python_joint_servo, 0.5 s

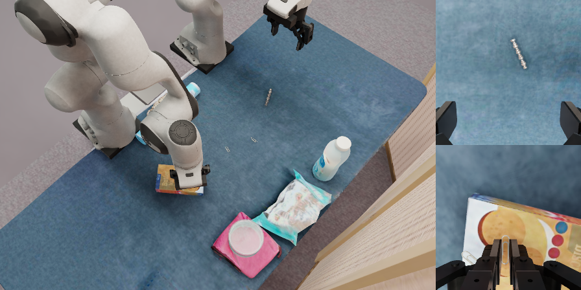R joints 8 3 -1 -165 3 168 -1, 339 -213 52, -1 1 -100, -64 -77 0, 7. L joints 0 -41 -1 -153 -1 113 45, 335 242 327, 2 0 -100, -100 2 -2, 85. Camera 699 -484 1163, -30 34 -89, 75 66 0
right.servo_j([0.133, 0.053, -0.017, -2.887, 0.052, 2.927, -0.024])
right.gripper.move(0.007)
left.servo_j([-0.005, -0.719, -0.019, -2.668, -0.012, 1.973, 0.788])
left.gripper.move(0.085)

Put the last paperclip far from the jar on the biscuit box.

right.servo_j([0.130, 0.072, -0.033, -2.871, 0.016, 2.944, -0.016])
right.gripper.move(0.000)
